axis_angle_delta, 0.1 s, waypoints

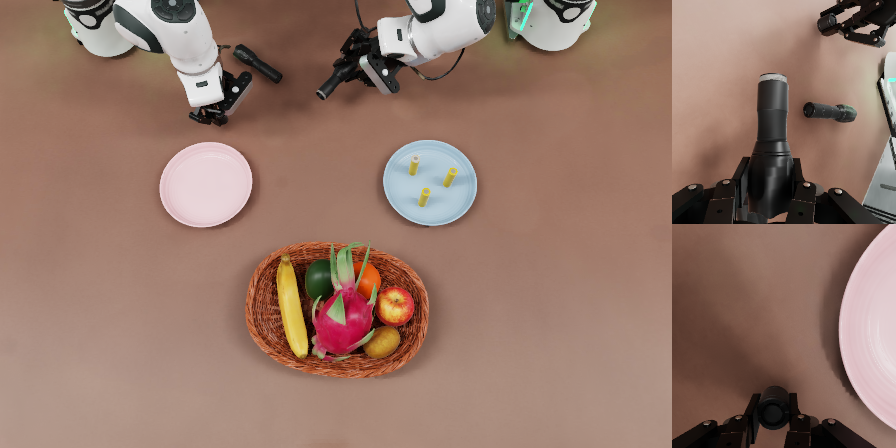R 240 -245 28, 0 0 -100, 87 -50 0, 27. L 168 35 92, -19 -68 -71, -45 -58 68, 38. Camera 856 33 1050, -33 -2 -94, 0 100 -2

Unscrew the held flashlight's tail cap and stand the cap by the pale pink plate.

right position: 0.1 -0.5 -1.1; rotation: -0.06 0.16 -0.98 1.2; gripper: 0.0
left position: -0.2 -0.4 -5.3; rotation: 0.82 0.51 0.26 10.2; gripper: 0.0
